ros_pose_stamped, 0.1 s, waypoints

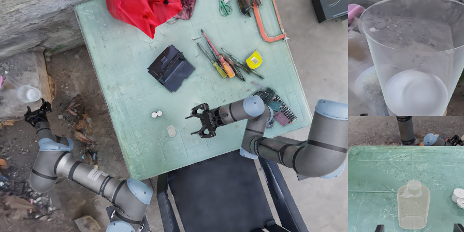R 315 29 122, 0 82 -58, 100 -1 0, 64. L 692 799 -387, 83 15 -53, 17 -99 0, 88. Camera 382 38 1694, -1 3 -100, -32 -95 -2
right_pose: {position: {x: 0.3149, y: 0.0286, z: 0.1215}, orientation: {x: -0.630, y: -0.626, z: -0.325, w: 0.325}}
right_gripper: {position: 0.0644}
left_pose: {position: {x: 0.6918, y: 0.7987, z: -0.3874}, orientation: {x: -0.872, y: -0.073, z: -0.481, w: 0.043}}
left_gripper: {position: 0.0876}

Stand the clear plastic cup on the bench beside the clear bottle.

right_pose: {position: {x: 0.3148, y: 0.0293, z: 0.1212}, orientation: {x: -0.633, y: -0.623, z: -0.327, w: 0.323}}
right_gripper: {position: 0.0639}
left_pose: {position: {x: 0.7096, y: 0.8014, z: -0.3962}, orientation: {x: -0.872, y: -0.075, z: -0.483, w: 0.039}}
left_gripper: {position: 0.0874}
